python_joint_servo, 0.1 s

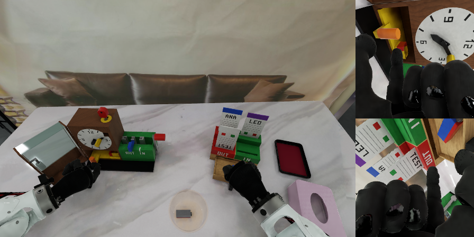R joints -68 -33 14 -98 -87 40 -8, 442 -204 83, 46 2 -89, -83 -35 -44, 29, tips -7 -138 185, 2 -175 180, -8 -135 90, 7 -131 85, 13 -128 73. L joints 72 -32 -30 -74 117 28 31, 487 315 61, 70 27 -66, 55 -79 26, 31, tips -28 138 182, -24 175 174, -19 137 89, -7 134 77, 6 123 69. Camera 169 -13 617, 71 0 -70, -1 -100 -1
right.servo_j([-1.183, -0.574, 0.247, -1.703, -1.511, 0.700, -0.146])
right.gripper.move(0.029)
right.move_thumb(-0.007, -0.138, 0.185)
right.move_index(0.002, -0.175, 0.180)
right.move_middle(-0.008, -0.135, 0.090)
right.move_ring(0.007, -0.131, 0.085)
right.move_little(0.013, -0.128, 0.073)
left.servo_j([1.258, -0.565, -0.529, -1.285, 2.039, 0.492, 0.539])
left.gripper.move(0.031)
left.move_thumb(-0.028, 0.138, 0.182)
left.move_index(-0.024, 0.175, 0.174)
left.move_middle(-0.019, 0.137, 0.089)
left.move_ring(-0.007, 0.134, 0.077)
left.move_little(0.006, 0.123, 0.069)

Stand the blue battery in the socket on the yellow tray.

right.servo_j([-1.262, -0.658, 0.337, -1.687, -1.285, 0.834, -0.187])
right.gripper.move(0.034)
right.move_index(0.002, -0.176, 0.180)
left.gripper.move(0.034)
left.move_thumb(-0.027, 0.138, 0.182)
